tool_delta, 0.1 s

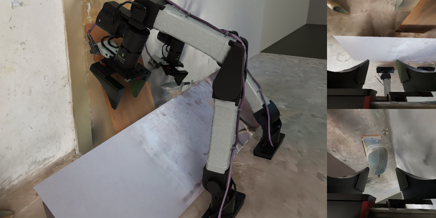R 34 462 1465, -30 95 13, -56 -28 78, 87. L -111 316 834, -40 88 26, 52 -1 86, 87. Camera 631, -1 39 92, 100 1 0

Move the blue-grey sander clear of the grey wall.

R492479542512495502501 L500500500
